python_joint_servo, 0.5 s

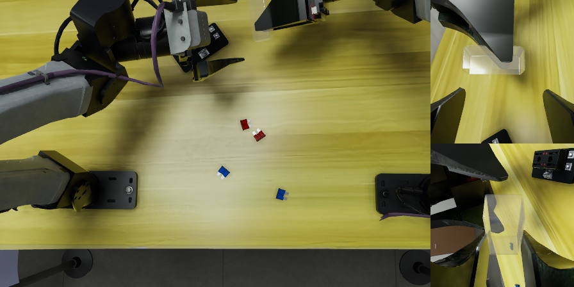R joints 24 98 53 3 -62 33, 259 -20 130, -4 95 -32, 33 -29 -90, 32. L joints -30 82 26 43 48 27, 248 31 127, 18 -97 -16, -95 -13 -28, 86. Camera -2 -1 697, 13 10 -99, 1 -100 -10
right.servo_j([0.420, 1.715, 0.928, 0.048, -1.081, 0.570])
right.gripper.move(0.032)
left.servo_j([-0.530, 1.439, 0.449, 0.744, 0.845, 0.470])
left.gripper.move(0.086)

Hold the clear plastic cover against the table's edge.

right.servo_j([0.420, 1.715, 0.929, 0.041, -1.076, 0.570])
right.gripper.move(0.000)
left.servo_j([-0.620, 1.582, 0.539, 0.879, 0.748, 0.427])
left.gripper.move(0.087)
